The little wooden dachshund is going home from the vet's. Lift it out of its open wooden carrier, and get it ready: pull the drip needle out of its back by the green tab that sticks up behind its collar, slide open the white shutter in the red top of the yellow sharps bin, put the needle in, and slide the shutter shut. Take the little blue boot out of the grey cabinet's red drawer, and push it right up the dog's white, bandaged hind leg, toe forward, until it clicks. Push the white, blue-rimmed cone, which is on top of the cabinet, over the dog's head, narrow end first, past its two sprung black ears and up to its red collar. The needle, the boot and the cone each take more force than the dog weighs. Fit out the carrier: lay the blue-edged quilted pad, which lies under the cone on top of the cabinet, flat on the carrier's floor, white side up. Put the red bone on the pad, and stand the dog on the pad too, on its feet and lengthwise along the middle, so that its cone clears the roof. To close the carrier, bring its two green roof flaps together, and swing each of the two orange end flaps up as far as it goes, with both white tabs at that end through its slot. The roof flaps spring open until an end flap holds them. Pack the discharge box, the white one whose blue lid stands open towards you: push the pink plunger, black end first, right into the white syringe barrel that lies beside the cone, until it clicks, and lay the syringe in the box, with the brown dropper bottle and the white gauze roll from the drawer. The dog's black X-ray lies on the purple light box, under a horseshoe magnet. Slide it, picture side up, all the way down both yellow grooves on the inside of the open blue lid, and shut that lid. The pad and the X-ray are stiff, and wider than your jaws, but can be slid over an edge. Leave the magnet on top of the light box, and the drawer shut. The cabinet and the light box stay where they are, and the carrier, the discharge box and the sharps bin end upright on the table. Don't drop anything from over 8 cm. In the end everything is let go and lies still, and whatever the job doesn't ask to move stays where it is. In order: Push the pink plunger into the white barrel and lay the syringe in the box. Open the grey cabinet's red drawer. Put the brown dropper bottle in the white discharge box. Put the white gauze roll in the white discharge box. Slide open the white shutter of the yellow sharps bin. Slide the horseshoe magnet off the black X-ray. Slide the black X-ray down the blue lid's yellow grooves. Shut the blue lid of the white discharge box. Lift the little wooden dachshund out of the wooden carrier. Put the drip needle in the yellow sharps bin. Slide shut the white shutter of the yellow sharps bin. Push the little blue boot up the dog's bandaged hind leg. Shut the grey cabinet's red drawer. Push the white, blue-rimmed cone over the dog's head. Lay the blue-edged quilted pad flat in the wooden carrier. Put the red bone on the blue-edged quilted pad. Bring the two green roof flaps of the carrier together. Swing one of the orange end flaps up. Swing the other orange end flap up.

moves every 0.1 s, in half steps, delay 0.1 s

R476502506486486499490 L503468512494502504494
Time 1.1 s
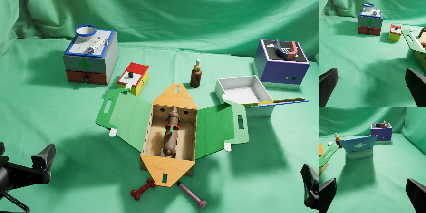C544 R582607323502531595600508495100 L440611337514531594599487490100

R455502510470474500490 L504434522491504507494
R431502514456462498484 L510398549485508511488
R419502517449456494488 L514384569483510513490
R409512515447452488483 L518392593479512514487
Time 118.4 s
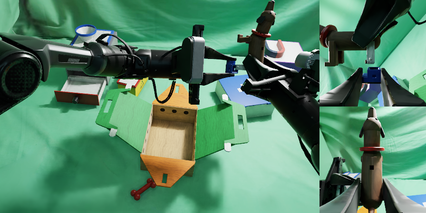C544 R548578367462492592588529539030 L541587372599507509499582443026

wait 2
L500496500
L500494498502500500490
L500494498
L500496498
hold
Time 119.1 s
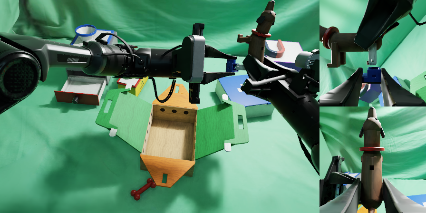C544 R548578367462492592588529539030 L541586372599507509499582443026

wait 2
L504498496
L505494490
L509490485
L509490485
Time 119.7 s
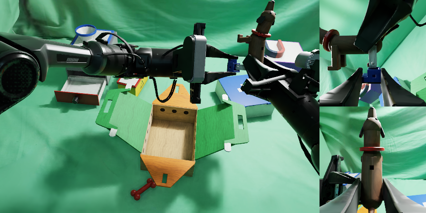C544 R548578367462492592588529539030 L542585371599507509499583444026

L507494491
L504498496
L502500496
L502500496
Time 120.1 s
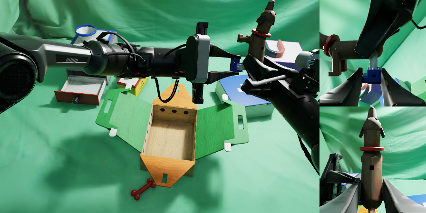C544 R548578367462492592588529539030 L542584370599507510499583444026

L502500496
L502500496
L502498496
L502500496
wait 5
L507492491
L511486485500500502490
L514484479
L514486479
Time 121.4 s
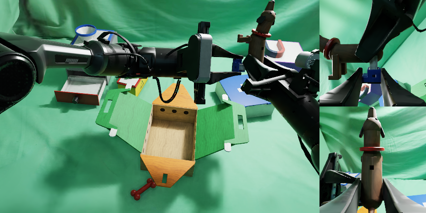C544 R548577367462492592588529539030 L544583368599508510499582443026

L509490485
L507492485
L507492485
L507492485
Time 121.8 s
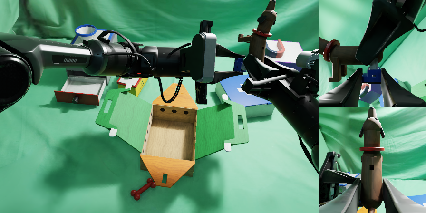C544 R548577367462492592588529539030 L544583368599509512499582443026

L505494490
L502498494
L502496494
L502496494
L502496494
L502496494
L502496494
L502496494
L502496494
L504496494
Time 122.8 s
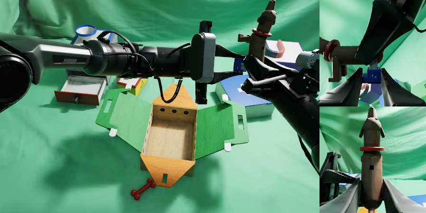C544 R548577367462492592588529539030 L543583368599509511499582443026

L504496494
L504496496
L504498496
L504498496
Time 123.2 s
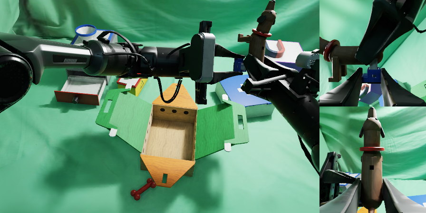C544 R548577367462492592588529539030 L543583368599508511499582443026

L502498496
L502498496
L502498496502500500514
L502498496502500500513
L502498496502500500511
L491504519500492502500
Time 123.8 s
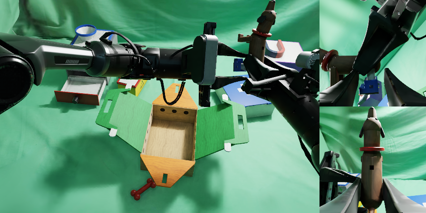C544 R548577367462492592588529539030 L545582365600507507498582444037

L491504519500492502500
L491504519500492502500
L461504515500492502500
L433504511498492504500
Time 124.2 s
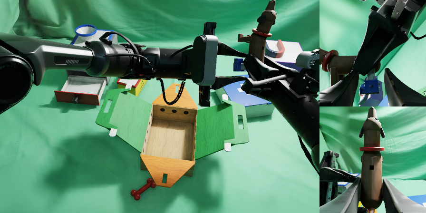C544 R548577367462492592588529539030 L544581365599507507498583445037

L405512516488480505500
L391522521480470506500
L384538531468454507500
L381546546460440507500
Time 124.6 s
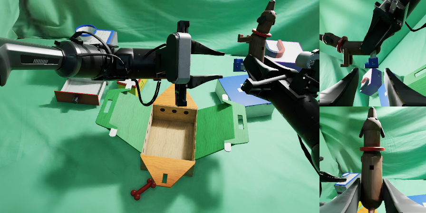C544 R548577367462492592588529539030 L528582366598510519504579439037

L378552556456430506500
L372556561454426506500
L370558561454426504500
L366558561454426502500
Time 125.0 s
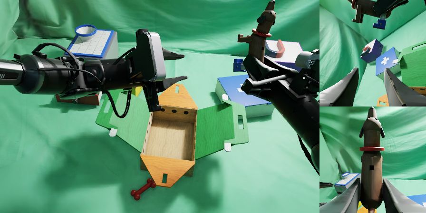C544 R548577367462492592588529539030 L510589373584520550526566430037

L366560557454426500496
L366560555454426498500
L368560553452428496500
L370560551452430496500
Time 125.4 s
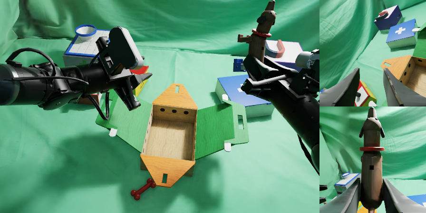C544 R548577367462492592588529539030 L490596382561533572554550432034

L375568546447432494500
L381576542445434492500
L387582537445436492500
L390592535443438491500
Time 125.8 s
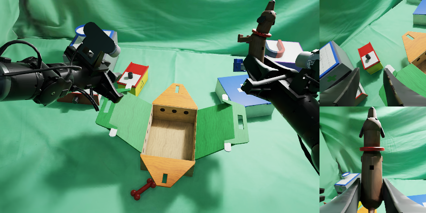C544 R548577367462492592588529539030 L472605389535552578578531445034

L392600529443438491495
L396604525441438489495
L397604522443438487500
L401604520445442486500
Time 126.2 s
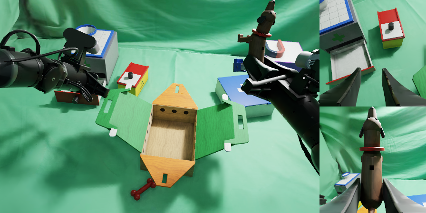C544 R548577367462492592588529539030 L456619394514572567594512467030

L421598518455452486500
L439594517463462487500
L466578529477478492500
L483564541488488495500
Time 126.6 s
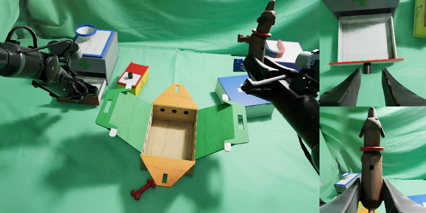C544 R548577367462492592588529539030 L446633398506584554599500488030

L495540561494494498500
L498522574
L501508584
L499506582
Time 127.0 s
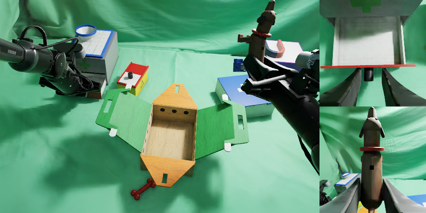C544 R548577367462492592588529539030 L447637410506584554599500489030

L498506576
L498508568
L496510552
L493510539
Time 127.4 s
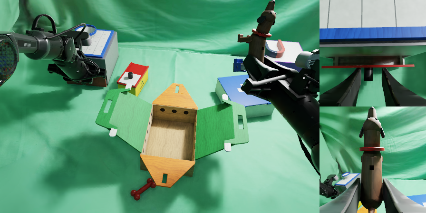C544 R548577367462492592588529539030 L448636423506584554599500489030

L489512519
L491510513
L490508505
L490506497
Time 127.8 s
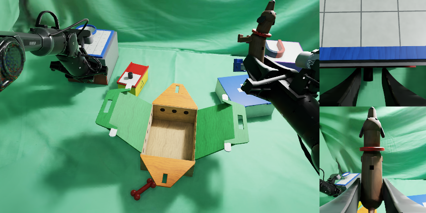C544 R548577367462492592588529539030 L448637424506586550599499490030

L488506497
L488504499
L488504499
L488504499
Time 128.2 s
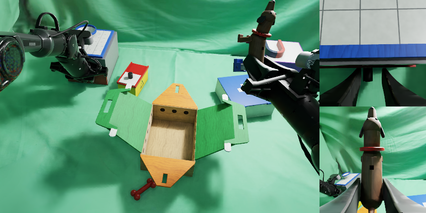C544 R548577367462492592588529539030 L449637423506585552599499489030

L488504499
L488504499
L490504499
L494504498
L498502498
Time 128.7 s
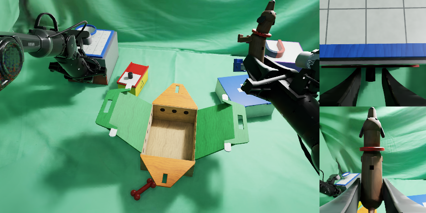C544 R548577367462492592588529539030 L447638424505585552600500490030

hold
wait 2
L501478486502500502500
L500454474506502502500
L510420479528504502512
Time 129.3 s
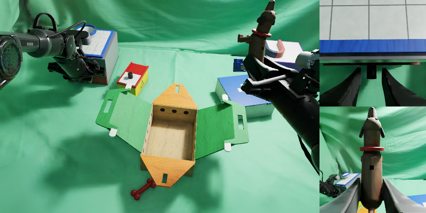C544 R548577367462492592588529539030 L447635421505585552600499490030

L521398490548508502512
L527388510562512499519
L526386524568514496514
L511404555565514491519
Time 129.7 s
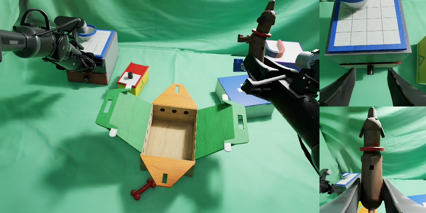C544 R548577367462492592588529539030 L449618421508567574599502487053

L498422580563514489513
L486440601557514485517
L483452610553516484512
L488462595543518484512
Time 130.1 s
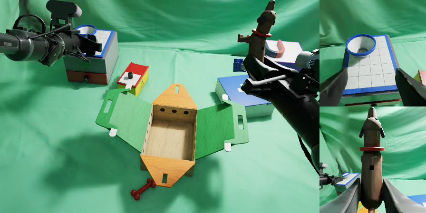C544 R548577367462492592588529539030 L447607436518538591598501480075

L494470577535518489507
L502482544521512492500
L504492522510508497500
L507498507
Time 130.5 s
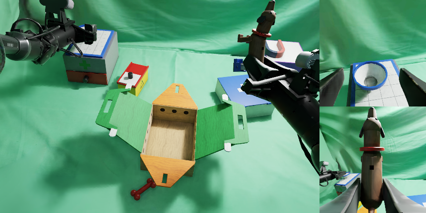C544 R548577367462492592588529539030 L446604445525523594597499475082

L506500505
L504502506
L504502506
L502502504
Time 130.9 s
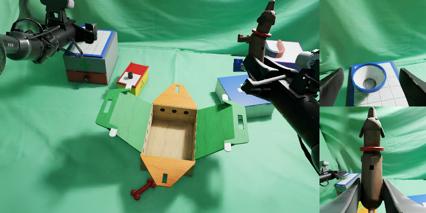C544 R548577367462492592588529539030 L446603446526522594596499473082

hold
hold
hold
hold
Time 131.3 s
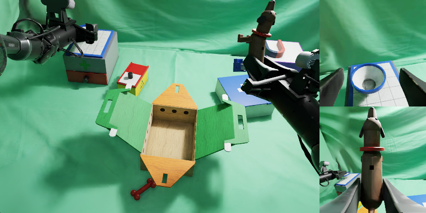C544 R548577367462492592588529539030 L446604446527522594596499473082

L503512516
L509526533
L512538543
L514544545
L515540541
